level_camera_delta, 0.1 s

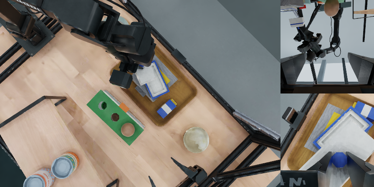R 2 555 129, 46 87 -18, -35 -1 -94, 17. L 63 538 -187, -61 3 80, -79 -11 -60, 80. Camera 732, 0 100 7, 100 0 0

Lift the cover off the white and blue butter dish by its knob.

R455496537500500500483 L500500500500500500500
